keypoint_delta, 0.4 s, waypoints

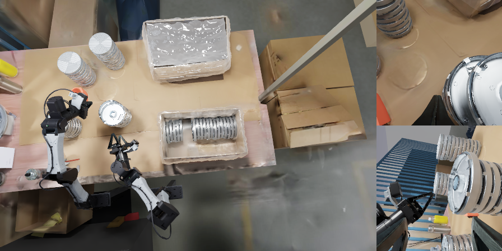R -376 1045 123, -31 8 95, 21 98 -1, 65. L -535 1048 307, 40 69 61, 85 -2 -53, 0. Camera 1317, 0 98 17, 100 0 0

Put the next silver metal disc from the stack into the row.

R472568526525478503490491503 L507496496500500500492500504
